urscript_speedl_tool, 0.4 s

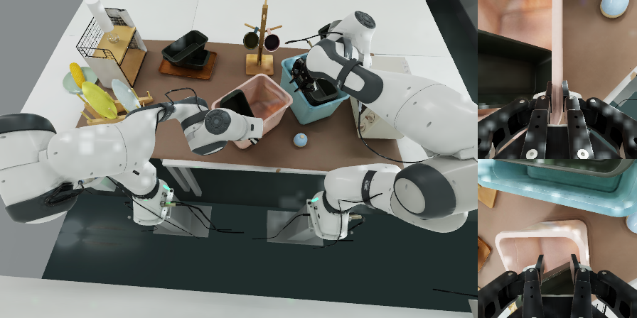R 234 698 651, -31 93 21, 47 34 -82, 38. L 54 784 479, 31 85 42, 64 14 -76, 14. Camera 951, 1 91 42, 100 -1 0

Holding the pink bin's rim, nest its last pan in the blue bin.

speedl(in_tool([-0.121, -0.067, 0.026, 0.09, -0.18, -0.13]), a=5) # right
rq_move(143) # right
speedl(in_tool([0.000, 0.000, 0.000, 0.00, 0.00, 0.00]), a=5) # left
rq_move(255) # left
